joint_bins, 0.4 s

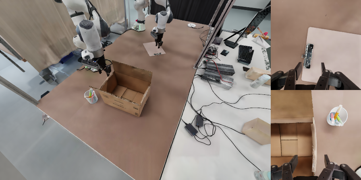R joints -25 -21 -8 -140 -3 120 54, 360 -767 273, 0 0 -100, -100 -10 0, 67. L joints -24 42 -27 -89 21 125 70, 489 29 103, -1 0 -100, -80 60 1, 50. Camera 860 -1149 854, -30 51 -81, 87 49 -2

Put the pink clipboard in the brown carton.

128 128 128 128 128 128 128 194 126 137 128 133 133 130 139 145
